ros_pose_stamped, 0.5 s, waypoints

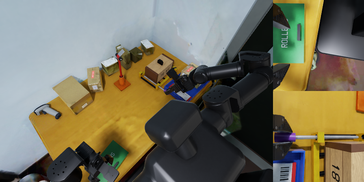R 331 -418 55, 43 3 -90, 6 -100 -1, 22. L 202 241 151, -7 -2 -100, -18 98 -1, 80. Camera 21 188 1002, 41 -38 -83, -68 -73 0
right_pose: {position: {x: 0.3310, y: -0.4182, z: 0.0554}, orientation: {x: -0.974, y: -0.029, z: -0.223, w: 0.010}}
right_gripper: {position: 0.0220}
left_pose: {position: {x: 0.2016, y: 0.2411, z: 0.1513}, orientation: {x: 0.090, y: -0.995, z: 0.007, w: 0.036}}
left_gripper: {position: 0.0801}

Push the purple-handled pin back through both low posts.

right_pose: {position: {x: 0.3458, y: -0.4177, z: 0.0562}, orientation: {x: -0.974, y: -0.029, z: -0.224, w: 0.010}}
right_gripper: {position: 0.0000}
left_pose: {position: {x: 0.2018, y: 0.2409, z: 0.1511}, orientation: {x: 0.090, y: -0.995, z: 0.007, w: 0.036}}
left_gripper: {position: 0.0800}
